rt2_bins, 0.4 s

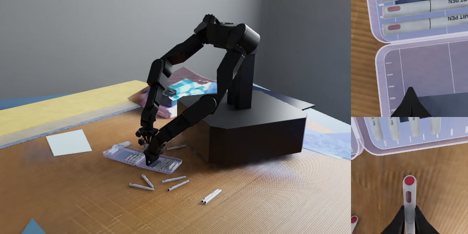R 418 -105 43, 0 1 -100, 58 -81 -1, 11. L 483 96 15, 30 -31 -90, -79 -61 -6, 0. Camera 908 1682 881, -32 -88 -34, -94 35 0

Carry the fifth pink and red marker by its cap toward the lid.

0 122 125 107 128 132 127 255 128 128 128 128 128 128 255
